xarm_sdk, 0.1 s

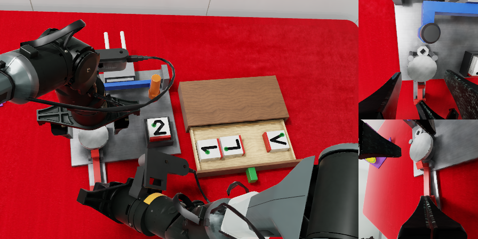R 220 34 34, 54 56 -63, 2 -76 -65, 0. L 326 45 63, 7 0 -100, 7 -100 0, 74. Camera 4 4 690, 46 -17 -87, -11 -99 13
right.set_servo_cartesian([219.9, 33.7, 34.5, -134.2, -24.8, -22.0])
right.set_gripper_position(0)
left.set_servo_cartesian([325.7, 45.0, 63.4, 179.9, -4.0, 3.9])
left.set_gripper_position(628)

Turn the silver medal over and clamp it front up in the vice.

right.set_servo_cartesian([219.9, 33.6, 34.2, -134.3, -24.8, -21.9])
left.set_servo_cartesian([325.8, 45.1, 63.6, 179.9, -3.9, 4.0])
left.set_gripper_position(631)
